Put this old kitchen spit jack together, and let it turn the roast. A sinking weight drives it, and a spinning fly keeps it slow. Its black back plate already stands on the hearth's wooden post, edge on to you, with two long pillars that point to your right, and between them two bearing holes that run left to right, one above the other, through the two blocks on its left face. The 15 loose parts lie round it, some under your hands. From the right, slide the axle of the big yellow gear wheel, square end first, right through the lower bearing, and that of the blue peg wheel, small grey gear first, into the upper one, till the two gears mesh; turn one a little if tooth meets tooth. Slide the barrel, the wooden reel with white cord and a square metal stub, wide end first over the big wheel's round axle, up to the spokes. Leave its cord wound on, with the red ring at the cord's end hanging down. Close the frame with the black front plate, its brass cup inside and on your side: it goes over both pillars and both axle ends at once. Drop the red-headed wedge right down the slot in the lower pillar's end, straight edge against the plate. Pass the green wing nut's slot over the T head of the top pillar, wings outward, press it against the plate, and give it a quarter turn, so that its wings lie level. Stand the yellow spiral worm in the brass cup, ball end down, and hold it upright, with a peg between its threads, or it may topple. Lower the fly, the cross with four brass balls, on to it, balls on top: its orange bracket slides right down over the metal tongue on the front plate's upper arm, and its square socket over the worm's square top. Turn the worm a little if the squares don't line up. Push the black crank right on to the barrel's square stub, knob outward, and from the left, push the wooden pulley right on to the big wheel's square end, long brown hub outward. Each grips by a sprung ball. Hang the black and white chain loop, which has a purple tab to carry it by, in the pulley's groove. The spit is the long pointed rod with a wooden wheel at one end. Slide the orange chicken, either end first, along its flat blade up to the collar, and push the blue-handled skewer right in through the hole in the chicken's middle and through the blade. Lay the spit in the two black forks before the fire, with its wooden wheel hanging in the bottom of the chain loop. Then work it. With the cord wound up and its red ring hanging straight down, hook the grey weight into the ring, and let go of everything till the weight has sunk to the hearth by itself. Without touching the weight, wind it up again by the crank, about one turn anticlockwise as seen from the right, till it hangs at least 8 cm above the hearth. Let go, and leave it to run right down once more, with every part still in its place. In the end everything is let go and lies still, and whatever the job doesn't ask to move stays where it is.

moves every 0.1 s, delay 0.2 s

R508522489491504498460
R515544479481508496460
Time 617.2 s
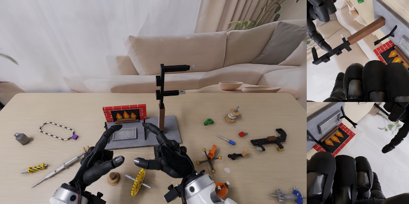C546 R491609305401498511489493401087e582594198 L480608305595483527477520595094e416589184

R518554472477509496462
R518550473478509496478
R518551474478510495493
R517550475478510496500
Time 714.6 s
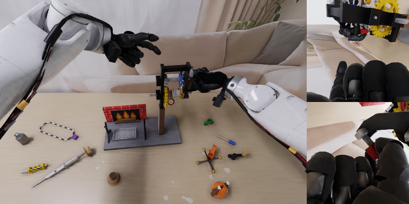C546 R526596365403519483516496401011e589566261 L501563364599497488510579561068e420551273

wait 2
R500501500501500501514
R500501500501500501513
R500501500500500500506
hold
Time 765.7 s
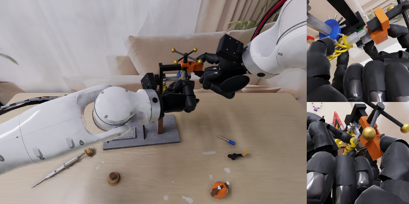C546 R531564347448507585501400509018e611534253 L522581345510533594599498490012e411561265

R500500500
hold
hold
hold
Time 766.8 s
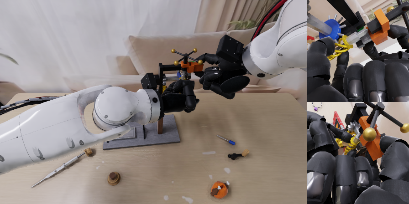C546 R531564347448507585501400509018e611534253 L522581345510533594599498490012e411561265

R500505499
R500505499
R500505499
R500505499
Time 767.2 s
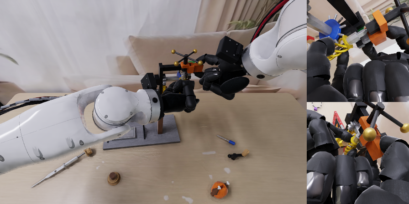C546 R531565347448507585501400509018e612534253 L522581345510533594599498490012e411561265

R500504499
R500503499
R500502499
R500502499
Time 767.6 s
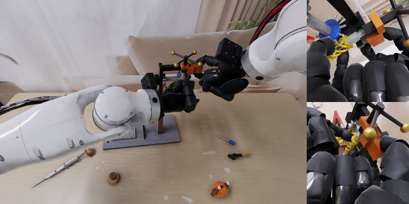C546 R531566347448507585501400508018e612534253 L522581345510533594599498490012e411561265

R500502499
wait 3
R500501499500500500515 L500500500501500500514
R500501499500500500515 L500500500501500500512
R500501499500500500510 L500500500500500500506
hold
R501498501
hold
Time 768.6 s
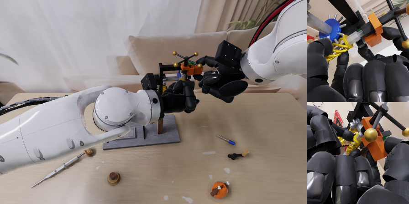C546 R531566346448507585501400509025e612534252 L522581345510533594599498490017e411561265

hold
R500501501
R500503501
R500505500
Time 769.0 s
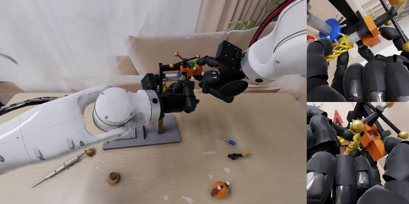C546 R531566346448507585501400509025e612535252 L522581345510533594599498490017e411561265

R500506500
R500505500
R500503500
hold
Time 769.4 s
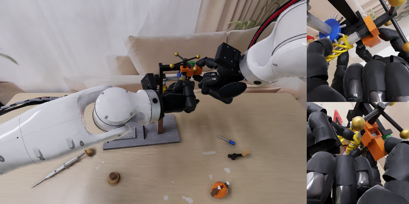C546 R531568346448507585501400508025e612535252 L522581345510533594599498490017e411561265

hold
R505500492 L499497492
R509500486 L498495485
R509499485 L498495483
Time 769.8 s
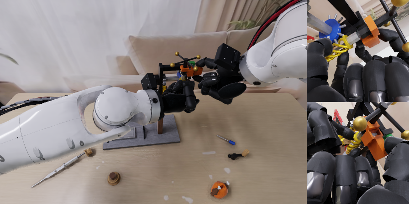C546 R532568345448507585501400508025e613535251 L522580343510533594599499490017e410561264

R503499491 L499498490
R502498493 L499498492
R503498492 L499498492
R504498493 L499498491
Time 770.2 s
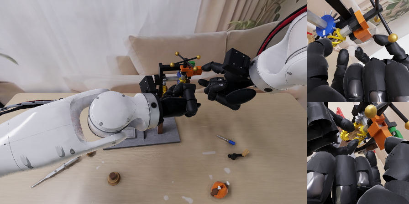C546 R534568341448507585501400509025e615534247 L521579339510533594599499490017e408560263

R503498493 L499498492
R503498493 L499498493
R503498494 L499498493
R503497494 L499499493
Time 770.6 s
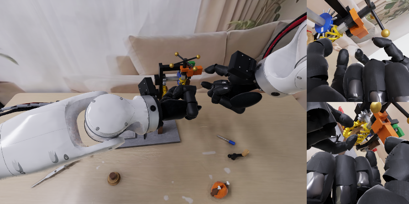C546 R536568338448507585500400509025e617534244 L521578336510533594599499490017e407560262

R501497497 L499500496
R500498499
hold
hold
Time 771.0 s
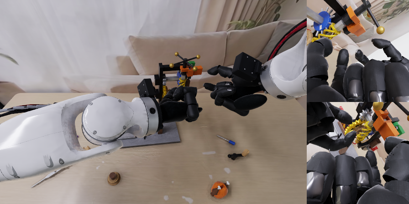C546 R537568337448507585501400509025e618534242 L521577335510533594599498490017e406561261

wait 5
R514498483504490491506 L502504498493501489540
R529496465508481482506 L504508497485502479540
R538494460510479478500 L503513498482502476529
R535493459510478479500 L503512498483501476515
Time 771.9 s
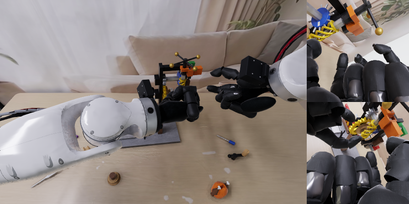C546 R543567330437510577487401502030e621532234 L522578333518541590598481489054e406564259

R534494459510478479500 L503513498483501476506
R535495459510479479500 L504513497483502476500
R531499464508479479500 L504513498482502476500
R528503468507479479500 L504513497482502476500
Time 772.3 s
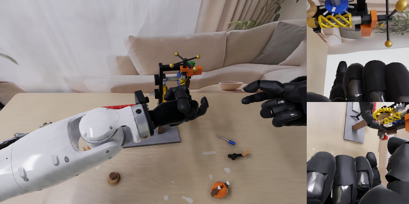C546 R558565313420523555459412477030e625528214 L524582332538551577584445496067e408572254

R523511475506478478500 L504512497483501477500
R522518479506477476500e496485477 L504513497483501477500
R518527486505476474500e497483489 L504512497483502476500
R515534490503476473500 L504513497483502476500
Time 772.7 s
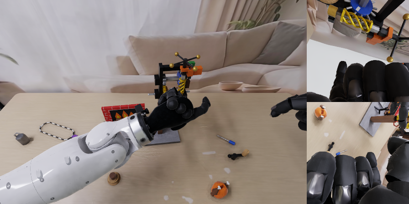C546 R568568304417544534445431454030e625525201 L526585330559552562559420511067e414580249

R507539498501477476500 L504513497483501476500
R503541506501479477500 L505513497482501476500
R500545511501479477500 L505513497482502476500
R499547512501479477500 L505513496483502476500
